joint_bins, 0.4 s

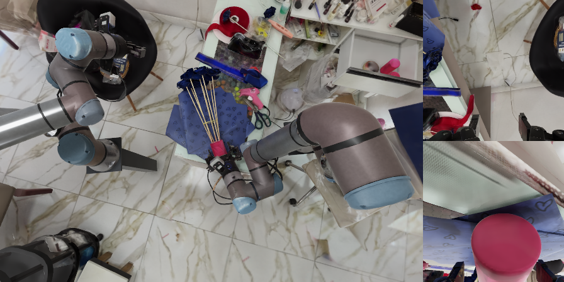R joints 195 -66 138 -163 -147 89, -15 -65 52, 81 23 -53, -27 96 0, 88. L joints 26 -117 135 -138 -72 -28, 368 219 265, 50 -29 -82, 50 86 0, 53. Camera -165 -27 1014, 18 -1 -98, -9 -100 -1

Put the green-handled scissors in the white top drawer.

130 108 124 155 136 132 255 128 128 128 128 128 128 153
